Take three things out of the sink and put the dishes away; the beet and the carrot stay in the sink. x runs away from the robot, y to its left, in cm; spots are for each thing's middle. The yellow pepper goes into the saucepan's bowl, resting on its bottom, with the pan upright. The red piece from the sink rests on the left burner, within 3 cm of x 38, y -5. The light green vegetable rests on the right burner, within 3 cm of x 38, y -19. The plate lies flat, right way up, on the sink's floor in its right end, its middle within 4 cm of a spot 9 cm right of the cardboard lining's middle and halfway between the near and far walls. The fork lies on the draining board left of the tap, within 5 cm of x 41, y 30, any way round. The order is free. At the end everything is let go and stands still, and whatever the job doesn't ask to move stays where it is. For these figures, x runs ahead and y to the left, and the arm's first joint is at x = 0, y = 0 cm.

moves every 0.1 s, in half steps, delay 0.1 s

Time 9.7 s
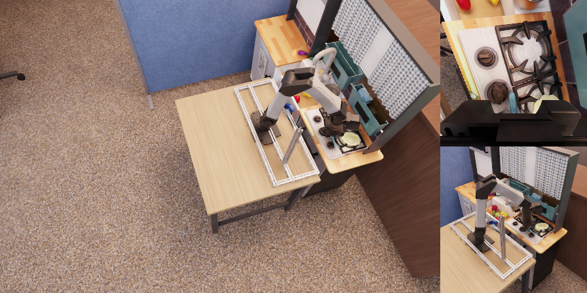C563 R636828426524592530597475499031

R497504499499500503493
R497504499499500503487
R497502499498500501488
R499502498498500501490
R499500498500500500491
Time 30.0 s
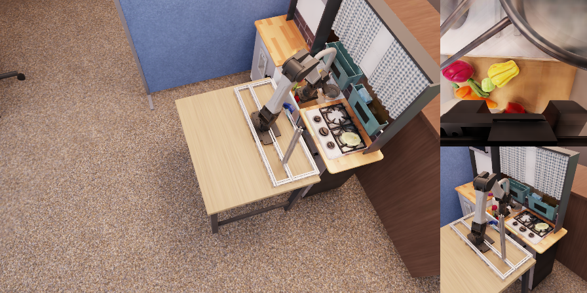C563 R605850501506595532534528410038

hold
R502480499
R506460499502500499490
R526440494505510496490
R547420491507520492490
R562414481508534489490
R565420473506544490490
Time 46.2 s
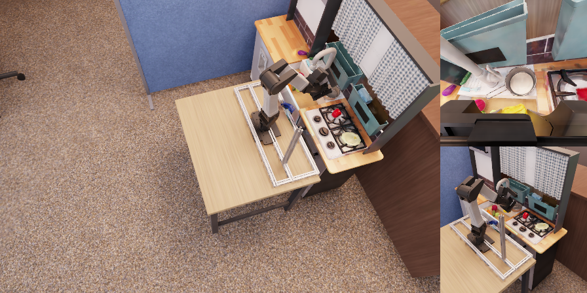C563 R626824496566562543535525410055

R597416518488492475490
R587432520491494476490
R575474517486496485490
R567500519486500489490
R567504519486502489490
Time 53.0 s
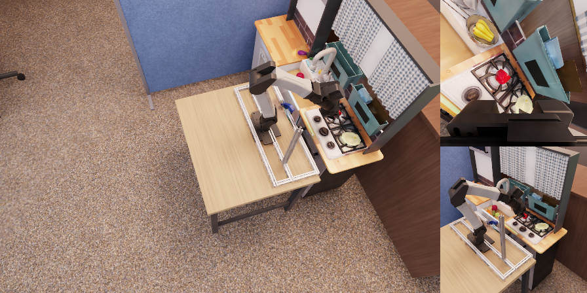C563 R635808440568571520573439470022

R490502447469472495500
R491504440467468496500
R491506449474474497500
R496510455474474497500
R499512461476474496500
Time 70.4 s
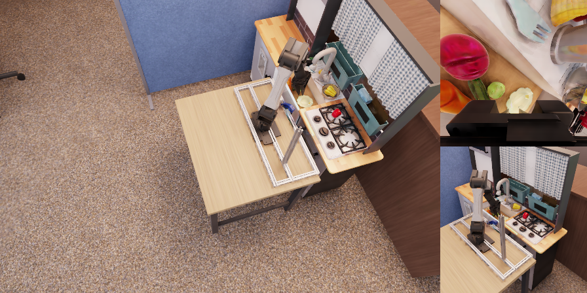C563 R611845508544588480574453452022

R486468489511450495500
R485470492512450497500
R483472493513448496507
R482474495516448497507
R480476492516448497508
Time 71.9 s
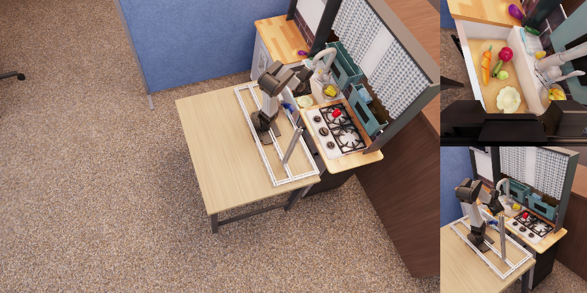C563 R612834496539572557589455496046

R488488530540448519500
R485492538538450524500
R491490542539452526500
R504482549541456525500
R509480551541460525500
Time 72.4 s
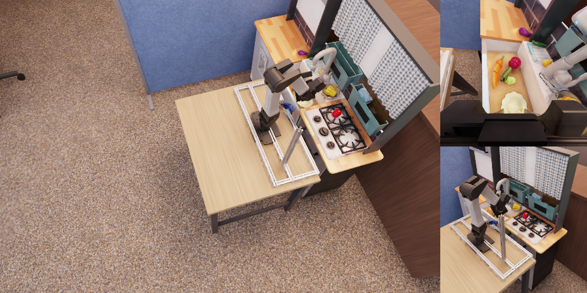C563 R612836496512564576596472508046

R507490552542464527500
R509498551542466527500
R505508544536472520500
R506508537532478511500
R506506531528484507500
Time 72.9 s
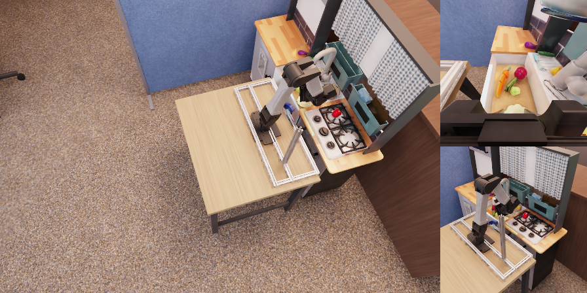C563 R613840502486548587597490522046

R509504524522490505500
R513498518519492502500
R512496516513494500500
R514498515513496498500
R510504515511498499500
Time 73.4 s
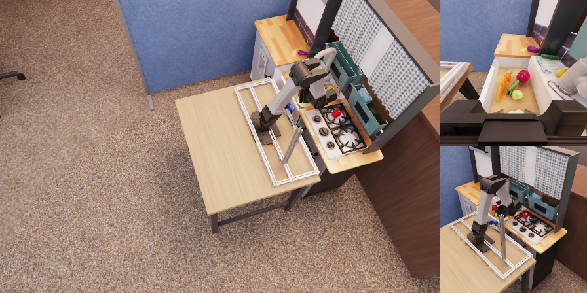C563 R613843505479539590596492526046

R507508514510498502500
R502508513507498505500
R500504509505498506500
R502498508506498504500
R506494508505498502500
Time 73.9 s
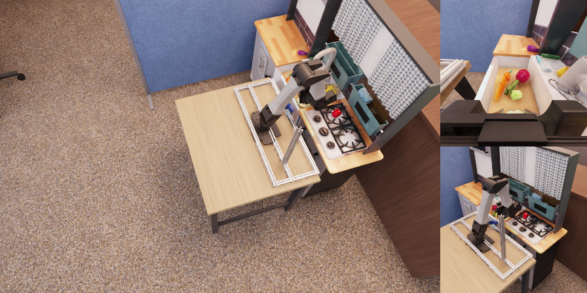C563 R613846506479537590596491526046

R506494508505498502500
R506494508
R506494508
R503494507
R502496504
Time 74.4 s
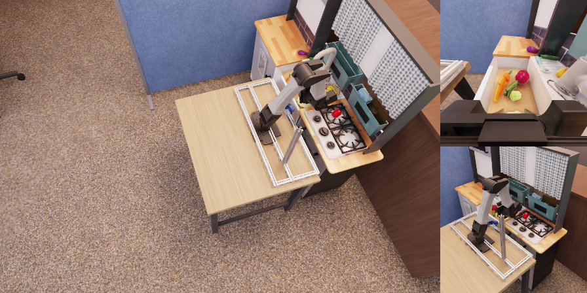C563 R614845507478536591596491526046

hold
hold
hold
hold
R501500515500498500500
R499500531502496499500
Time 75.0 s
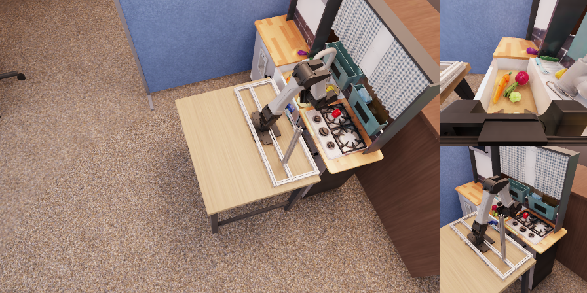C563 R614845507478535591596491527046

R501512544502494499500
R497524546499494503500
R495528536498496505500
R493526528496500506500
R494520525
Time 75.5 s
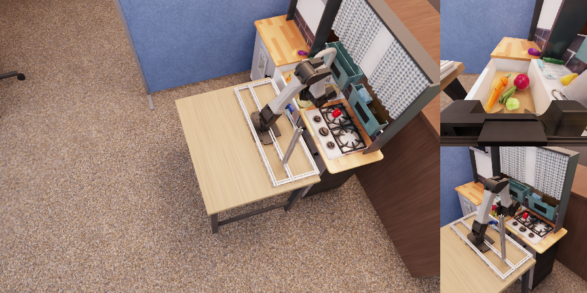C563 R615848515474533591595490530046

R495516522
R493518519495502503500
R496518511495502503500
R496516511494502501500
R499514512494504501500
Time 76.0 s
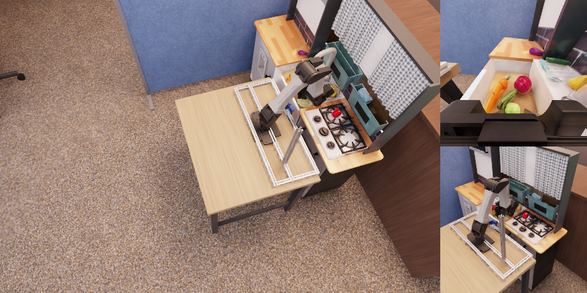C563 R613851519473532591595491531046

R501514515495504498500
R499514512494504501500
R498514505494504501500
R501510502494502501500
R503508501
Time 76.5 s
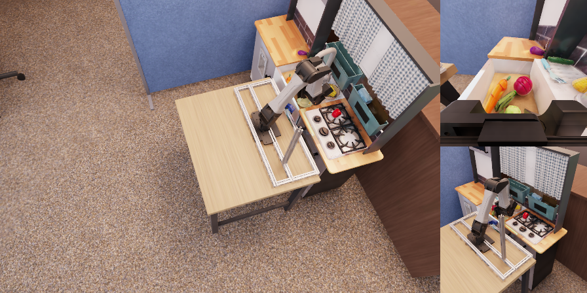C563 R613852521473532591595492531046

R503508501
R503508501496502495500
R502508499
R500506500
R499504498
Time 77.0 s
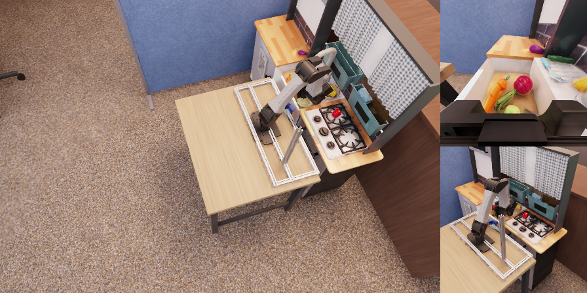C563 R613852521474534590595492531046

hold
R496502497
R496502497
R496502497
R495500498
R496500497
R496502497
R496500497
R496500497501500502493
R497500499501500502493
R500500500500500500487
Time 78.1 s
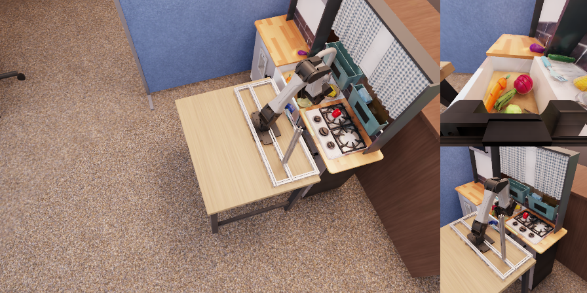C563 R613853521474535590595492530040

R500498500500500500487
R500498500500500500487
R500498500500500500487
R500498500500500500487
R500498500500500500487
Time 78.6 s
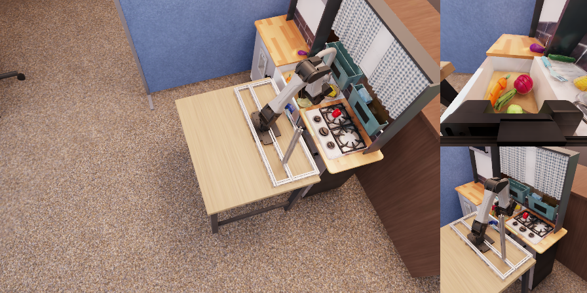C563 R613853521474535590595492530030

R500500500500500500493
R500498500500500500493
R500498500500500500493
hold
hold
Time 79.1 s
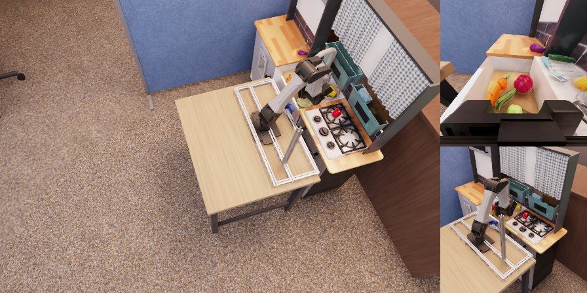C563 R613853521474535590595492530030

hold
R503482488503502501490
R505464473
R504448452504506500490
R515432438511510495490
R525416422514518491490
R528410411512524492490
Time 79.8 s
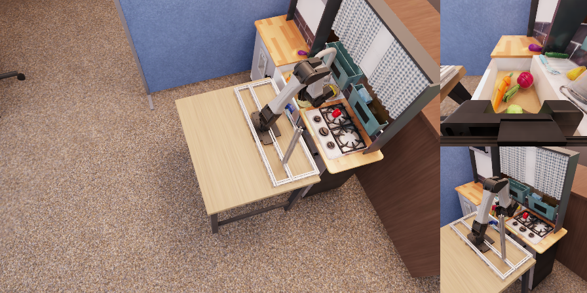C563 R611848512477535591597498525030

R539404401510528489490
R549402399509530482490
R550416410508528479490
R545432423508522479490
R535444430505518482490
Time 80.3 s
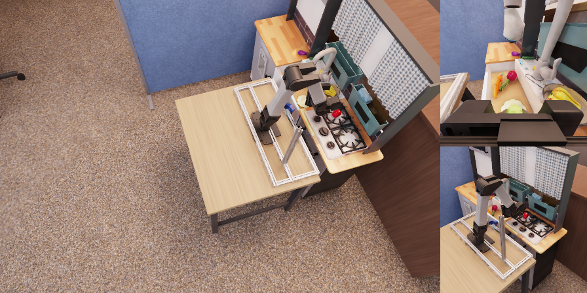C563 R618832491499534594600497502030

R533454449504514485490
R546446447502514477490
R551442440503516479490
R559438428502518477490
R556444445501514475490
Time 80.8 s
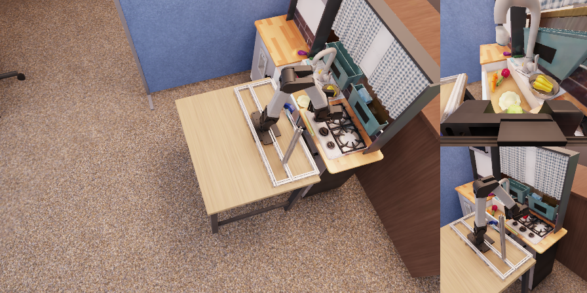C563 R620827478511534593599499488030

R555444443500512473490
R552444437499514479490
R560444422498518477490
R555452438497514475490
R555458438496514478490
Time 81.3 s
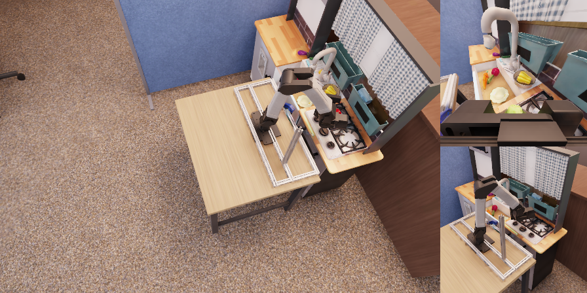C563 R627821465525534591597494476030

R555462434497516484490
R562462422496520487490
R553470435497516488490
R552480437497514493490
R558486435497516495490
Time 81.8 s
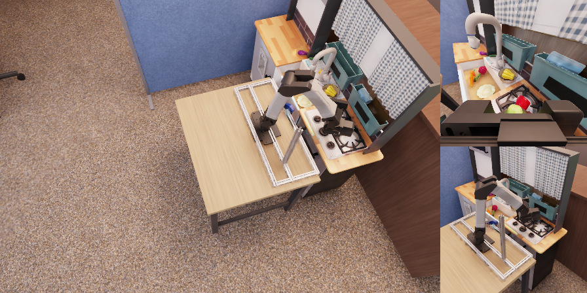C563 R635816454537534587593487466030

R568488423495520494490
R555488438495516494490
R555492438496518500490
R561500433496520502490
R569504421496522502490
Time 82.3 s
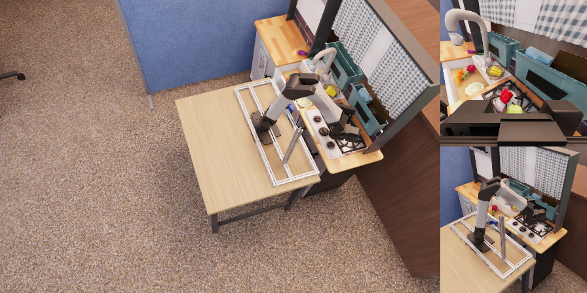C563 R645815443546534582589484456030

R549502439497518504490
R548508442498518505490
R550510443497516504490
R553514439497518504490
R539522448497514504490
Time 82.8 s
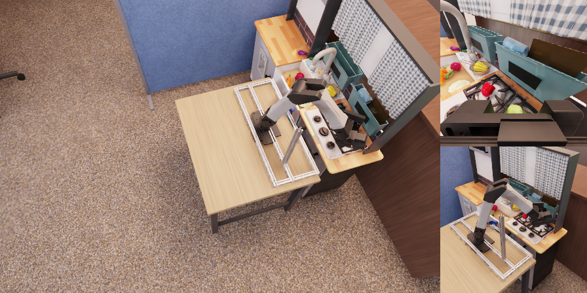C563 R654818433554536576584485448030

R528524462499512503490
R523524469498510501490
R520522473498508501490
R510518480500506504490
R507520483500504504490
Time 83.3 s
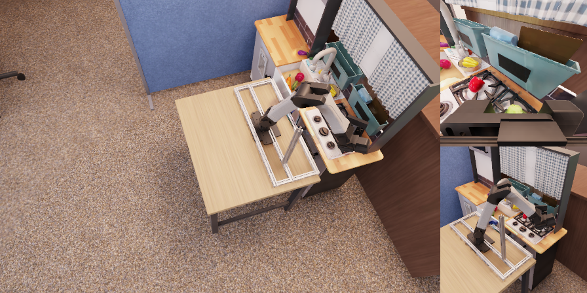C563 R658822429557537573582485444030

R509516482
R509518482
R509518482
R509518482
R507516486
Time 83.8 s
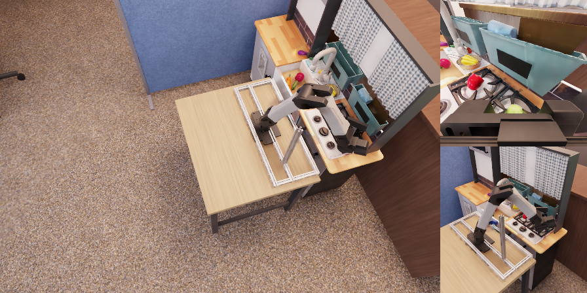C563 R658825429557537573582487444030

R505512487
R503512488
R503512488
R503512488
R503510488
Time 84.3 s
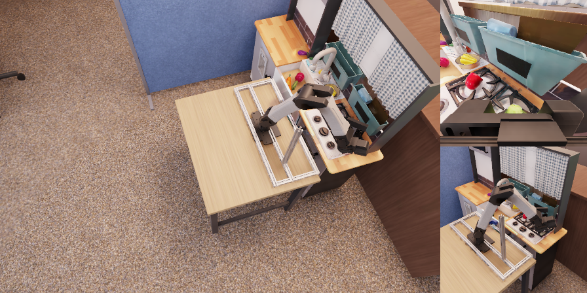C563 R659826428557537573582486444030

R501508488
R503502492
R501504493
R502504495
R502502495
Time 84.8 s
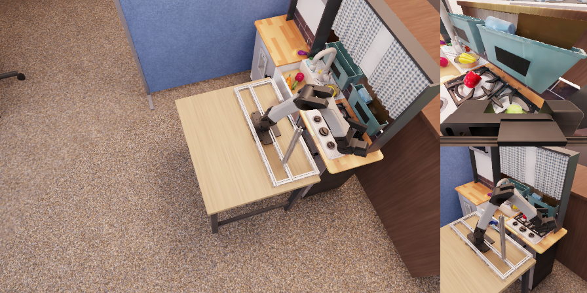C563 R659827427557537573581486443030

R503502496
R503502496
R503502496
R501502497
R501502497
R501502497
R501502497
hold
R501502497498502501519
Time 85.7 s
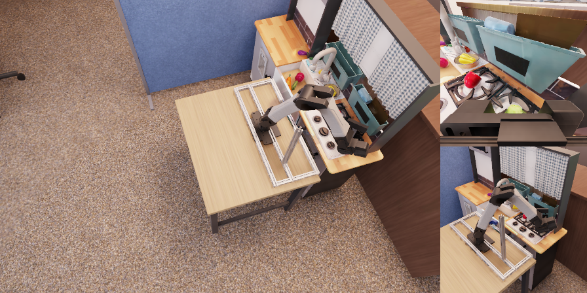C563 R659827427558537573581487443030

R501502497500502500519
R500500500500500500513
hold
R496500502
R496500502
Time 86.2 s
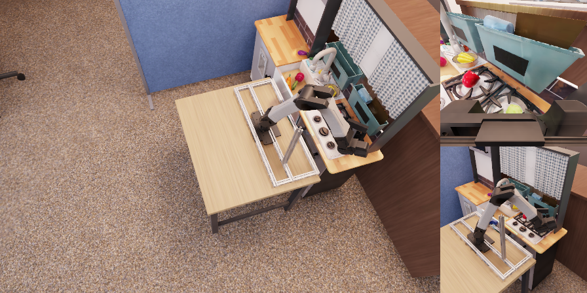C563 R659827427558537572581485443048

R496500502
R487486491
R479472479
R472454465497502499500
R472436460495500494500
R479414475483498493500
R484402481470500492500
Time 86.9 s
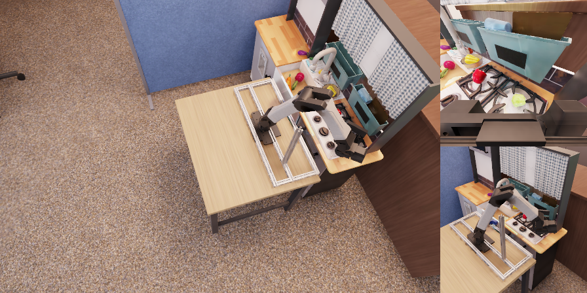C563 R651825422555542572580498440047

R497394490464500490500
R501398497467500491500
R505428506479498492500
R508452512489498492500
R510462511496496491500
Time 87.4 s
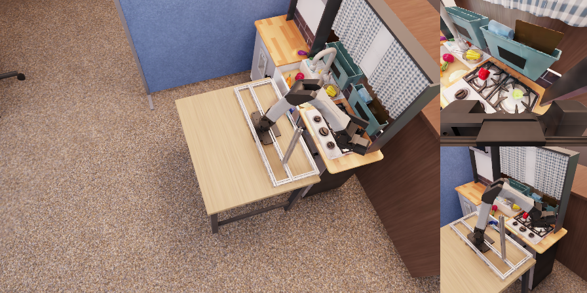C563 R648815418555556562579490439047

R511460515499496489500
R512458516500496487500
R514456515499496485500
R514458515500496487500
R511468513501496488500
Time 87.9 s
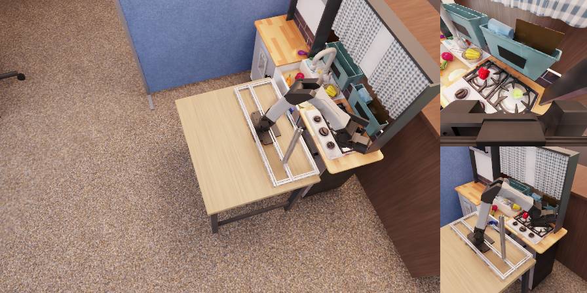C563 R648813419555557561579489440047

R509482509503496492500
R504492505
R504496503
hold
hold
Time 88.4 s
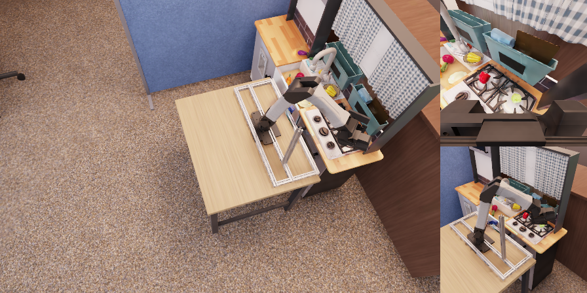C563 R649810420556554563579486440047

hold
hold
hold
hold
hold
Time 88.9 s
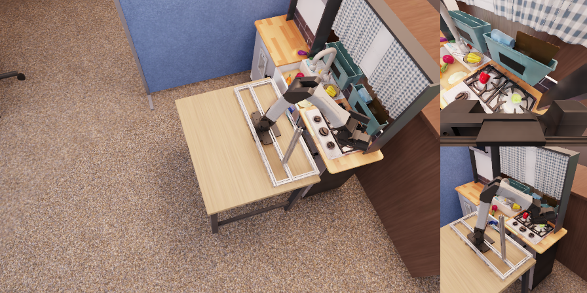C563 R649810420556554563579486440047

hold
hold
hold
hold
hold
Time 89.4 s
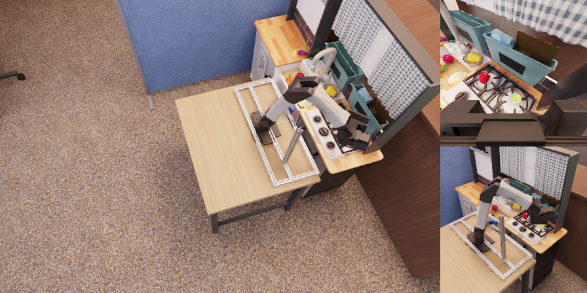C563 R649810420556554563579486441047

hold
hold
hold
hold
hold
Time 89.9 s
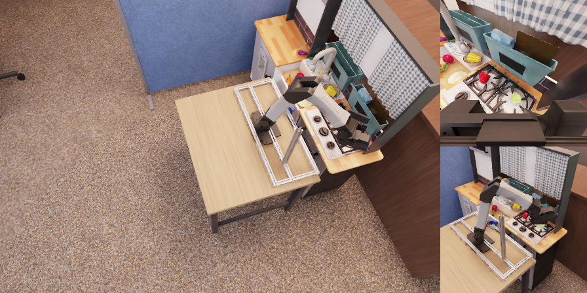C563 R649810420556554563579486441047

done
